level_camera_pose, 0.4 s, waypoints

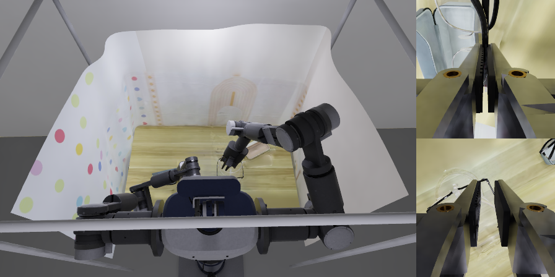R 72 1129 499, -25 97 -4, -88 -21 43, 12. L -183 1308 500, -30 95 9, 25 17 -95, 3. Camera 1419, -1 86 51, 100 1 0
R518782375475597496412479543012 L454827375470595509525517405003

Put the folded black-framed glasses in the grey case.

L453829374468594512524521405001
